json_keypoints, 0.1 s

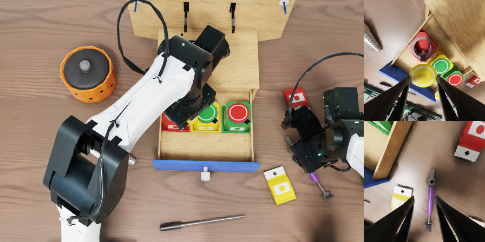R 252 -223 58, 15 17 -97, 53 -85 -6, 40. L 323 36 124, 1 -1 -100, 68 -73 1, 51. Camera 11 34 915, 35 2 -94, 1 -100 -2
{"right": {"points": [233.8, -242.7, 174.9, 236.4, -197.2, 59.9, 268.1, -248.2, 56.2]}, "left": {"points": [322.4, 37.4, 243.5, 347.5, 10.3, 124.0, 299.2, 62.4, 123.1]}}

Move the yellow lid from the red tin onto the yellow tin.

{"right": {"points": [244.2, -241.1, 165.6, 241.3, -208.3, 46.5, 270.2, -260.4, 46.3]}, "left": {"points": [322.5, 37.3, 243.2, 346.2, 11.7, 123.6, 300.5, 61.0, 122.9]}}
